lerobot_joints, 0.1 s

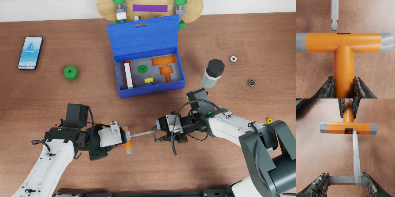R joints 20 98 37 -7 -63 -67, 215 -6 71, -15 89 -43, 98 18 3, 33. L joints -6 72 33 -42 31 70, 192 140 64, 9 -53 -85, -98 -19 1, 20. Camera 23 20 891, 37 0 -93, -3 -100 -1
{"right_j1.pos": 20.5, "right_j2.pos": 97.6, "right_j3.pos": 37.3, "right_j4.pos": -7.1, "right_j5.pos": -63.0, "right_j6.pos": -66.8, "right_grip.pos": 36, "left_j1.pos": -5.8, "left_j2.pos": 71.9, "left_j3.pos": 33.0, "left_j4.pos": -41.9, "left_j5.pos": 30.6, "left_j6.pos": 70.3, "left_grip.pos": 22}

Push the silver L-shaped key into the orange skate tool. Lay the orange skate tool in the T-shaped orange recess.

{"right_j1.pos": 22.5, "right_j2.pos": 97.1, "right_j3.pos": 36.0, "right_j4.pos": -5.1, "right_j5.pos": -61.9, "right_j6.pos": -63.3, "right_grip.pos": 0, "left_j1.pos": -5.8, "left_j2.pos": 71.9, "left_j3.pos": 33.0, "left_j4.pos": -41.9, "left_j5.pos": 30.7, "left_j6.pos": 70.2, "left_grip.pos": 0}
